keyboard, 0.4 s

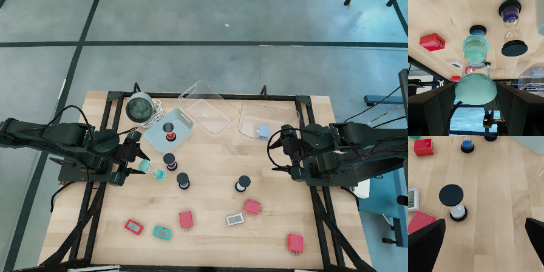R 249 735 250, -71 71 -3, -4 1 100, 73. L -203 752 226, 70 69 -16, 21 2 98, 46. Camera 935, 1 91 41, 100 -1 0

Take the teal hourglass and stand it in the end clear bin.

R> a53 r30 w20 e3 j29 L> d66 r30 w27 k4 q6 l27 x46
